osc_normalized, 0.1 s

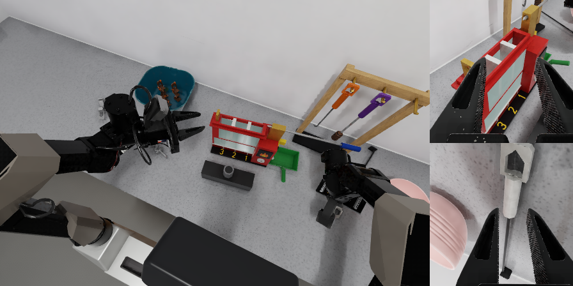R 397 -325 51, 11 -50 -86, 26 85 -46, 25. L 354 158 279, 67 -73 -14, -73 -68 0, 40. Camera 128 4 727, 38 18 -91, 42 -91 0

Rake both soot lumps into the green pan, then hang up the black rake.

[-0.003, -0.009, -0.016, -0.001, 0.004, -0.003, 0.51, 0.000, 0.000, 0.000, 0.000, 0.000, 0.000, 0.20]
